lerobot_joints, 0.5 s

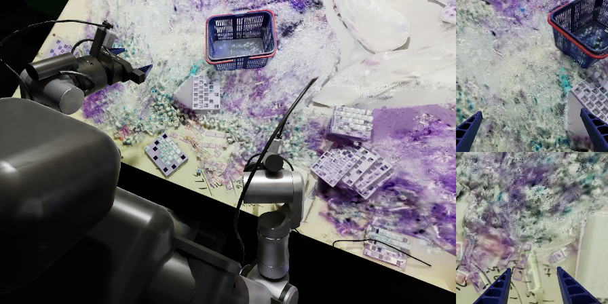R joints -1 -32 -2 -139 -34 107 -74, 277 -278 117, 32 5 -94, 13 -99 0, 48. L joints -7 8 7 -138 15 82 92, 438 212 220, 81 -14 -57, -16 -99 2, 103. Camera 125 -218 925, 20 9 -98, 38 -93 0
{"right_j1.pos": -1.1, "right_j2.pos": -31.8, "right_j3.pos": -2.5, "right_j4.pos": -139.2, "right_j5.pos": -33.8, "right_j6.pos": 107.4, "right_j7.pos": -73.7, "right_grip.pos": 47, "left_j1.pos": -7.2, "left_j2.pos": 8.2, "left_j3.pos": 6.6, "left_j4.pos": -137.9, "left_j5.pos": 15.2, "left_j6.pos": 82.4, "left_j7.pos": 92.5, "left_grip.pos": 100}

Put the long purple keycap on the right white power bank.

{"right_j1.pos": 0.6, "right_j2.pos": -40.3, "right_j3.pos": 1.8, "right_j4.pos": -137.0, "right_j5.pos": -39.3, "right_j6.pos": 104.4, "right_j7.pos": -67.8, "right_grip.pos": 34, "left_j1.pos": -7.2, "left_j2.pos": 8.2, "left_j3.pos": 6.6, "left_j4.pos": -137.9, "left_j5.pos": 15.2, "left_j6.pos": 82.4, "left_j7.pos": 92.5, "left_grip.pos": 100}
